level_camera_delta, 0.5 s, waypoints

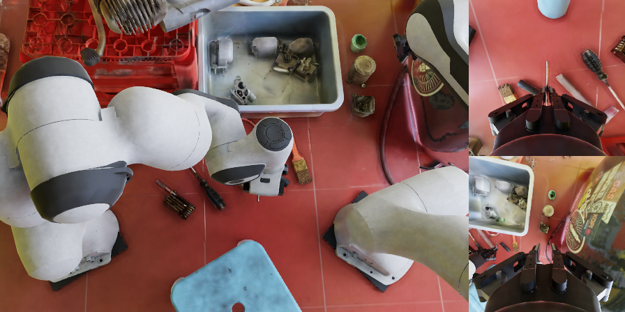R 401 862 482, -1 100 0, 98 1 22, 24. L 95 1129 278, 0 100 1, -100 0 9, 7. Camera 1185, 2 96 28, 100 -2 0

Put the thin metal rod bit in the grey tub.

R500500500500500500501 L527386582499465500493
